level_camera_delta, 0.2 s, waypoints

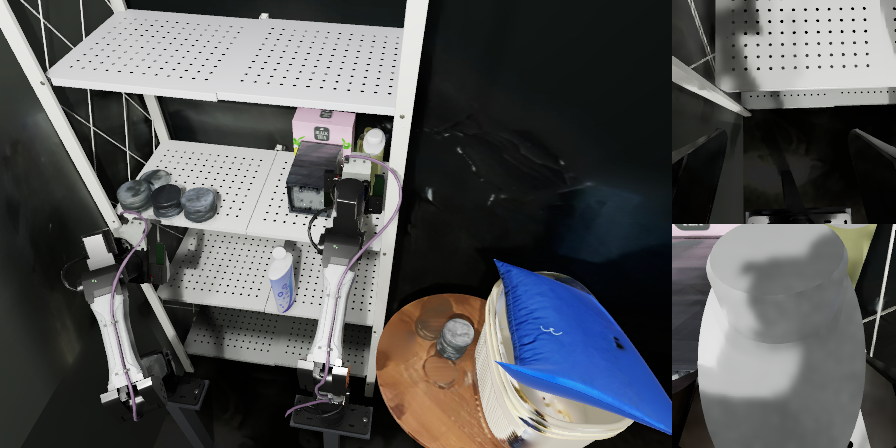R 49 741 810, 13 8 99, 99 0 -13, 81. L -467 937 721, 17 56 81, 98 -4 -18, 87. Camera 1234, 0 73 68, 100 0 0

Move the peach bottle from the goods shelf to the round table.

R498492505503500500499
